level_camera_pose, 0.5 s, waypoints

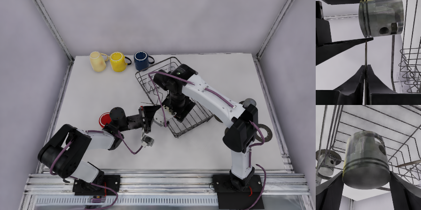R 74 762 433, 0 100 1, -79 0 61, 59. L -16 761 428, 98 1 22, -3 100 8, 2. Camera 954, -3 86 51, 100 3 0
R519690358500600501421500561059 L496690357598501522497600508002

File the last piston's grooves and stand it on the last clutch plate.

R518691356501600500422500562018 L498690355598501519497600507000
